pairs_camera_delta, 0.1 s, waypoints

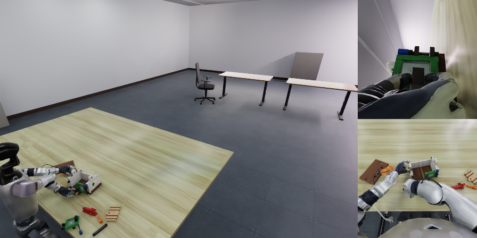R -763 527 1418, 98 -15 14, 10 93 36, 15, tips -6 82 131, -3 110 131, -11 81 87, -26 81 86, -39 85 77. L -821 425 1504, 85 53 -7, 33 -42 84, 34, tips 1 74 134, 0 123 135, 12 82 88, 27 82 88, 40 85 79. Camera 1109, 0 -91 -41

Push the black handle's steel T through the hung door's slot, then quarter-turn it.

R: position x=+2 y=-2 z=+3 rotation rx=+2.9 ry=-2.5 rz=+4.0 grip=-15 thumb thumb_x=+0 thumb_y=-1 thumb_z=+0 index index_x=+0 index_y=+0 index_z=+0 middle middle_x=+0 middle_y=+0 middle_z=+0 ring ring_x=+0 ring_y=+0 ring_z=+0 | L: position x=+0 y=+1 z=+3 rotation rx=-0.1 ry=-0.4 rz=+0.1 grip=-34 thumb thumb_x=+0 thumb_y=-1 thumb_z=+0 index index_x=+0 index_y=-1 index_z=+0 ring ring_x=+0 ring_y=+0 ring_z=+0 little little_x=+0 little_y=+0 little_z=+0
